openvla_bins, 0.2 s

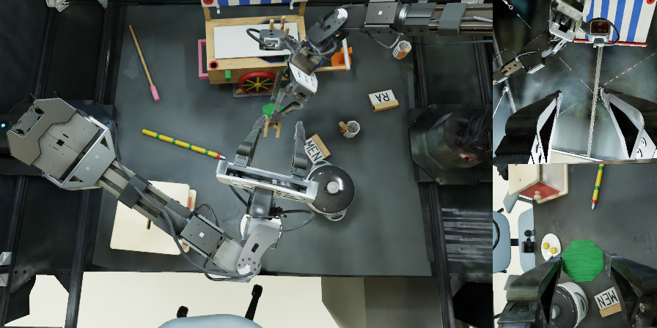R 60 -114 701, -56 64 53, 4 -61 79, 47. L 53 -62 512, 24 -93 27, -97 -22 13, 46. Camera 818, -1 -22 -97

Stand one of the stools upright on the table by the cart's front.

119 131 139 156 128 123 155 128 128 128 128 128 128 200
